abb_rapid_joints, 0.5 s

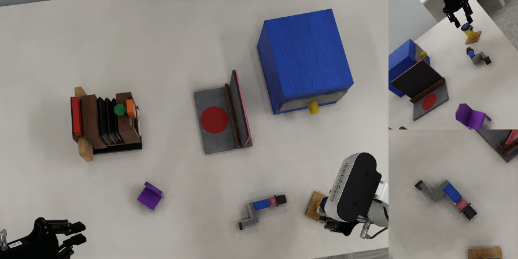R joints 28 59 -155 -118 -128 -41 192, 219 -227 79, 14 23 -96, 84 -55 -1, 45. L joints -18 -57 170 79 167 -48 -163, 232 205 131, 26 -79 -56, -80 15 -58, 16. Camera 168 24 921, 26 -4 -97, -14 -99 0
T_ROB_R: MoveAbsJ [27.8,58.9,-155.4,-117.5,-128.1,-41.2,192.5], vmax, fine, tool0;
T_ROB_R: g_MoveTo 45.0;
T_ROB_L: MoveAbsJ [-17.9,-56.6,169.6,79.3,167.1,-48.0,-163.5], vmax, fine, tool0;
T_ROB_L: g_MoveTo 16.5;

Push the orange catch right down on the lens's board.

T_ROB_R: MoveAbsJ [-11.4,59.7,-143.9,-126.9,-165.2,-29.4,205.1], vmax, fine, tool0;
T_ROB_R: g_MoveTo 52.8;
T_ROB_L: g_MoveTo 15.5;
